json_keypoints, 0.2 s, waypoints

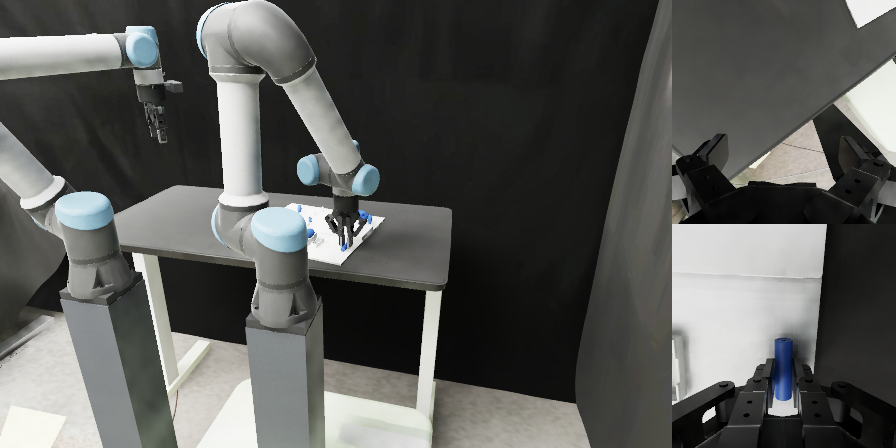R 359 -314 31, 0 0 -100, -14 -99 0, 13. L 330 253 326, 2 1 -100, -67 -74 -3, 85. Camera -807 -576 585, 90 22 -38, 24 -97 -1
{"right": {"points": [359.7, -313.5, 151.2, 361.6, -297.2, 31.1, 356.8, -330.2, 31.2]}, "left": {"points": [327.5, 251.5, 446.4, 295.3, 214.1, 325.0, 365.3, 292.3, 327.8]}}

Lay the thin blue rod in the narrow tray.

{"right": {"points": [359.6, -313.5, 153.9, 361.0, -303.9, 33.9, 357.9, -323.8, 34.0]}}
